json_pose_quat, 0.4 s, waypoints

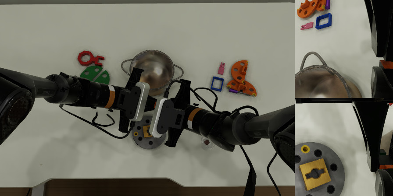R 288 -30 107, 46 60 -66, 88 -20 43, 16. L 304 -2 88, 12 -78 -62, -87 21 -44, 16. Camera 6 -3 885, 37 1 -93, 3 -100 0
{"right": {"position": [0.288, -0.030, 0.107], "rotation": [0.062, -0.658, -0.629, -0.410], "gripper": 0.016}, "left": {"position": [0.304, -0.002, 0.088], "rotation": [0.177, 0.482, -0.759, 0.400], "gripper": 0.016}}

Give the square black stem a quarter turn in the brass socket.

{"right": {"rotation": [0.061, -0.658, -0.629, -0.409], "gripper": 0.009}, "left": {"gripper": 0.027}}
